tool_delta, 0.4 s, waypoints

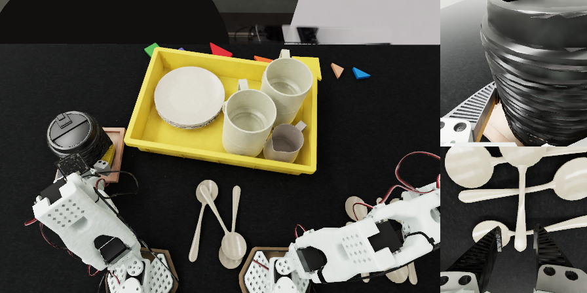R 318 494 78, 0 100 2, -20 2 -98, 21. L -270 524 208, -63 27 73, 78 16 61, 82. Camera 559, 3 91 42, 100 -3 0

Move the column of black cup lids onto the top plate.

R503502503500500503501 L530496494500501500486
